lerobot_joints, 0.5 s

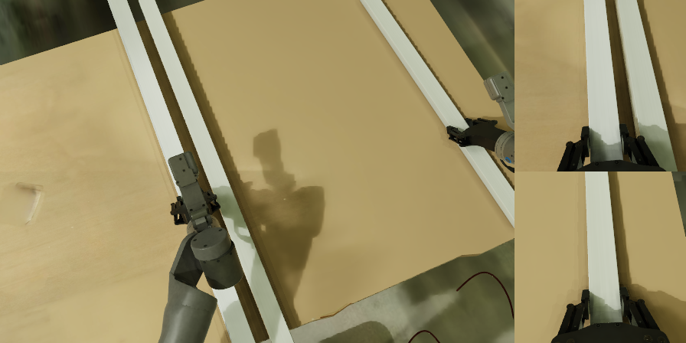R joints 22 59 -40 -56 60 18 15, 518 -546 18, 71 3 -71, 4 -100 0, 36. L joints -32 9 49 -77 -65 33 55, 567 42 55, 71 -1 -70, -1 -100 0, 36. Camera 187 58 1008, 37 -15 -92, -38 -93 0
{"right_j1.pos": 21.8, "right_j2.pos": 59.2, "right_j3.pos": -39.8, "right_j4.pos": -55.5, "right_j5.pos": 60.5, "right_j6.pos": 17.6, "right_j7.pos": 15.4, "right_grip.pos": 50, "left_j1.pos": -32.2, "left_j2.pos": 8.9, "left_j3.pos": 49.0, "left_j4.pos": -76.9, "left_j5.pos": -65.4, "left_j6.pos": 33.0, "left_j7.pos": 55.3, "left_grip.pos": 50}

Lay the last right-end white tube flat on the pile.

{"right_j1.pos": 20.5, "right_j2.pos": 63.2, "right_j3.pos": -38.3, "right_j4.pos": -61.2, "right_j5.pos": 63.1, "right_j6.pos": 20.4, "right_j7.pos": 13.8, "right_grip.pos": 0, "left_j1.pos": -32.2, "left_j2.pos": 8.9, "left_j3.pos": 49.0, "left_j4.pos": -76.9, "left_j5.pos": -65.3, "left_j6.pos": 33.0, "left_j7.pos": 55.3, "left_grip.pos": 0}
